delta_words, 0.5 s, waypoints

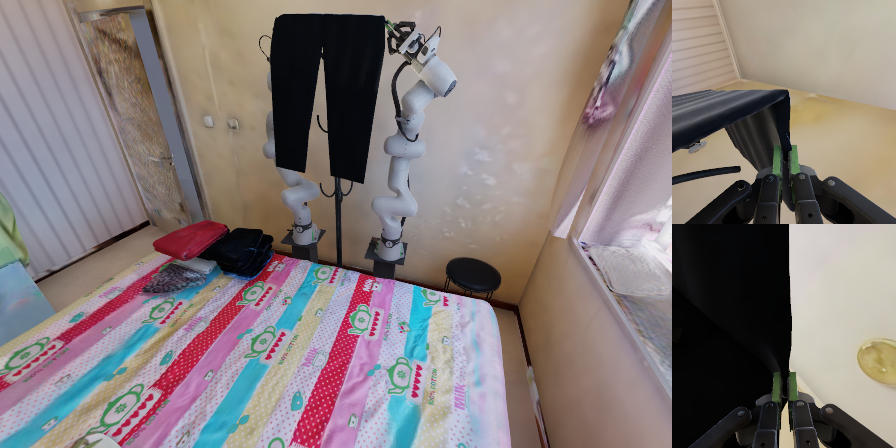R -248 -171 1562, 24 -73 -64, -45 -67 60, 9. L 202 -131 1303, -68 -63 37, 65 -76 -10, 9. Camera 1041, -1 49 87, 100 1 0

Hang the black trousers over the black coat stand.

R right 3 down 13 away 2 tipaway 1 ccw 1 tipleft 2 close 9 L right 4 down 29 away 5 cw 2 tipleft 3 close 9
